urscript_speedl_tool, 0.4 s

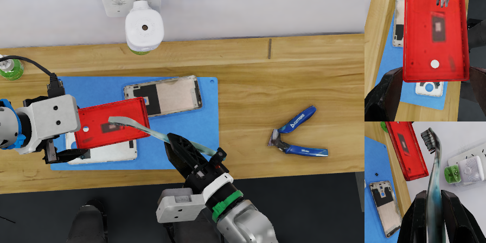R 26 651 83, -63 26 73, 21 -85 48, 15. L -122 684 107, 60 79 14, 22 0 -97, 65. Camera 864, 6 98 18, 100 -6 0

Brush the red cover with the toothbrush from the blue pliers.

speedl(in_tool([0.035, -0.010, 0.018, 0.03, 0.11, -0.25]), a=5) # right
rq_move(255) # right
speedl(in_tool([0.000, 0.000, 0.000, 0.00, 0.00, 0.00]), a=5) # left
rq_move(180) # left
